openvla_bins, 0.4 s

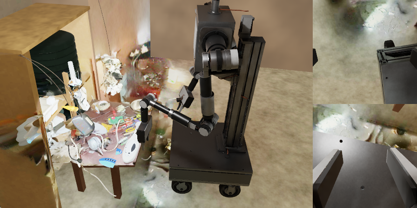R 158 43 1974, -39 79 48, -13 -56 82, 37. L -66 240 1690, 0 82 57, 26 -55 80, 82. Base. Camera 1319, 0 -83 -56

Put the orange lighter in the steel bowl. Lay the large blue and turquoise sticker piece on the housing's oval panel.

128 128 128 128 128 128 117 128 128 128 128 128 128 255 143 127 128
